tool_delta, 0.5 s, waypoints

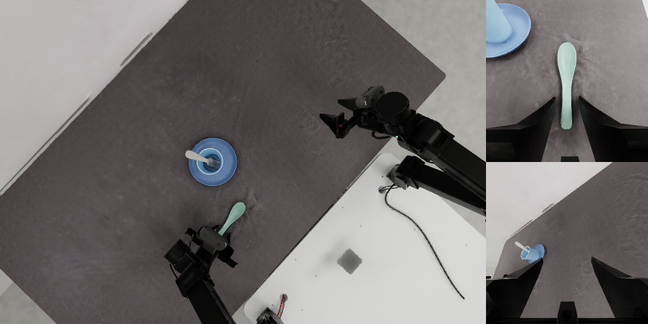R 236 903 196, -72 60 35, 68 50 53, 86. L -64 1074 -147, 35 82 46, 80 -1 -60, 40. Camera 1092, 0 100 6, 100 0 0

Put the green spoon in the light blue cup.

R500500500500500500501 L500500504500500500460
